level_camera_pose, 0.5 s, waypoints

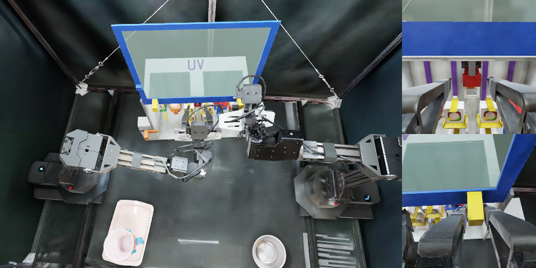R 126 659 380, -2 52 85, 100 -1 3, 16. L -10 716 397, -3 -1 100, 100 0 3, 44. Camera 1000, 1 92 39, 100 -1 0
R532665345498552585600499503016 L498679349497499600600500503044

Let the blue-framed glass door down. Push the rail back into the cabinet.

R532665345498552585600499503000 L498679340497500600600500503045
